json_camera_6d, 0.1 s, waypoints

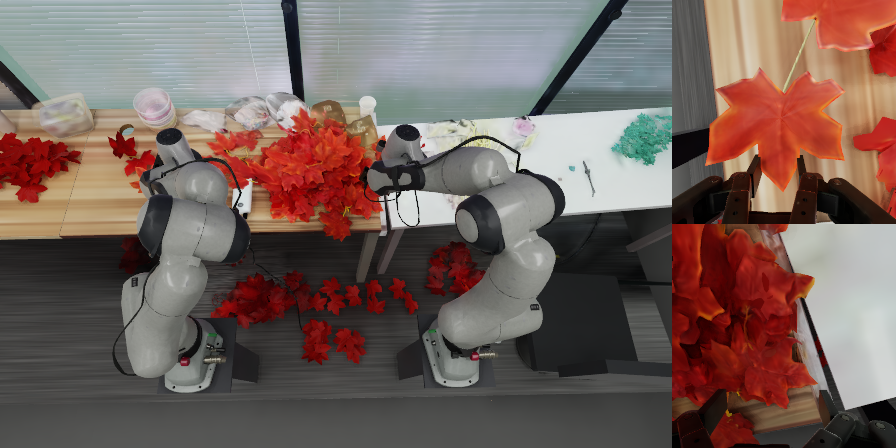R 148 -125 1395, -14 38 91, 95 31 1, 88. L -523 -100 1376, -17 40 90, 8 -91 42, 37. Camera 1323, 2 -41 -91
{"right": {"position": [0.148, -0.125, 1.395], "rotation": [0.282, -0.868, 0.409, 0.949, 0.314, 0.012], "gripper": 0.088}, "left": {"position": [-0.523, -0.100, 1.376], "rotation": [-0.983, -0.142, -0.118, 0.081, -0.906, 0.416], "gripper": 0.037}}

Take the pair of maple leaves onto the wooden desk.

{"right": {"position": [0.144, -0.119, 1.408], "rotation": [0.194, -0.891, 0.412, 0.967, 0.243, 0.071], "gripper": 0.088}, "left": {"position": [-0.554, -0.095, 1.401], "rotation": [-0.981, -0.045, -0.190, -0.039, -0.909, 0.414], "gripper": 0.022}}
